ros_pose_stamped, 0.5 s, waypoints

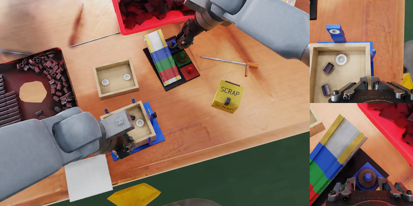R 704 -133 30, 23 36 -90, 84 -55 0, 43. L 383 98 65, 5 -33 -94, -99 -13 0, 8. Camera 210 80 837, 34 -9 -94, -27 -96 0
right_pose: {position: {x: 0.7037, y: -0.1333, z: 0.0298}, orientation: {x: -0.858, y: -0.464, z: -0.193, w: 0.107}}
right_gripper: {position: 0.0434}
left_pose: {position: {x: 0.3828, y: 0.0975, z: 0.0651}, orientation: {x: 0.742, y: -0.649, z: 0.127, w: 0.110}}
left_gripper: {position: 0.0081}

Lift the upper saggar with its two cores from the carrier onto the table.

right_pose: {position: {x: 0.5624, y: -0.1799, z: 0.1267}, orientation: {x: -0.757, y: -0.555, z: -0.257, w: 0.228}}
left_pose: {position: {x: 0.3827, y: 0.0795, z: 0.1816}, orientation: {x: 0.737, y: -0.655, z: 0.129, w: 0.110}}
left_gripper: {position: 0.0000}
